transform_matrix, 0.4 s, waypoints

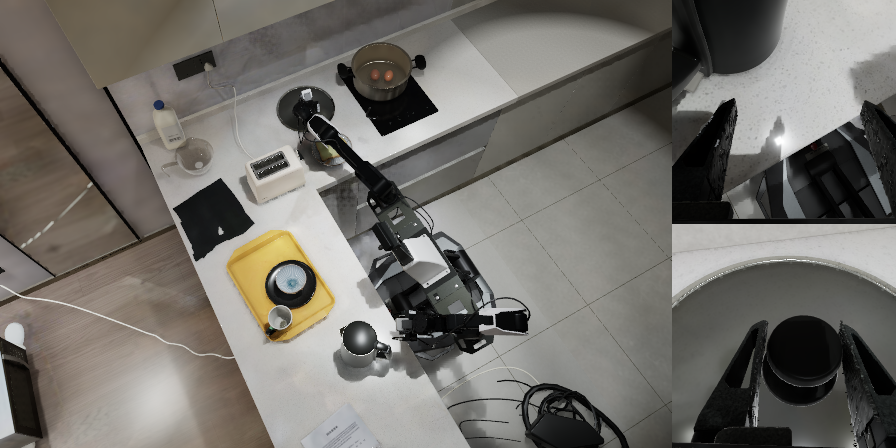R 75 -905 47, -21 -92 -34, -97 22 -1, 41. L 245 218 117, 59 -46 -66, -44 -87 21, 73. Camera 661 593 1967, -20 -40 -89, -89 45 0
right matrix: -0.083 -0.975 -0.207 0.075 -0.331 0.223 -0.917 -0.905 0.940 -0.007 -0.341 0.047; gripper: 0.041
left matrix: 0.676 -0.437 0.594 0.245 -0.163 -0.874 -0.458 0.218 0.719 0.213 -0.662 0.117; gripper: 0.073

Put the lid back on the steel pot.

right matrix: -0.080 -0.977 -0.199 0.076 -0.331 0.215 -0.919 -0.906 0.940 -0.007 -0.340 0.050; gripper: 0.000
left matrix: 0.676 -0.437 0.593 0.244 -0.163 -0.873 -0.459 0.217 0.719 0.214 -0.662 0.117
